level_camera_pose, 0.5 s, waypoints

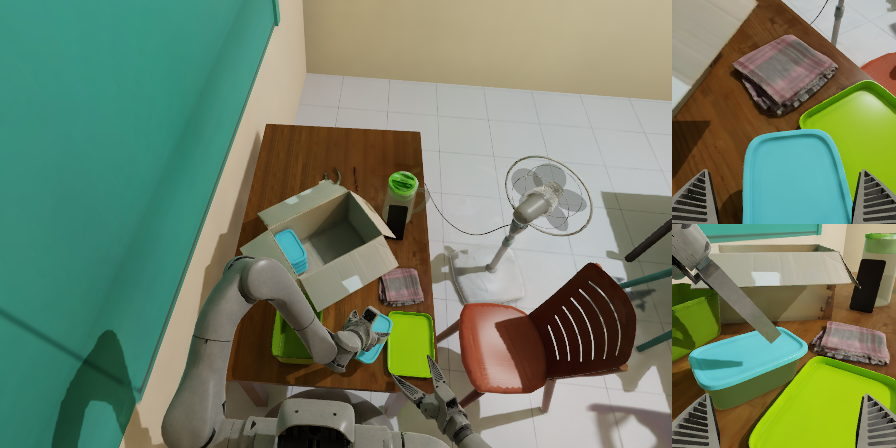R 251 1304 353, -40 41 82, 90 0 44, 119. L 129 1298 492, 31 80 51, 81 5 -58, 119. Camera 1420, 1 82 57, 100 -1 0
R563826338460541582590500544119 L532824373531580551581505442119

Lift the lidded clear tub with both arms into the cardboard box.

R560822351473558577576464554120 L525821381544570556542539418120
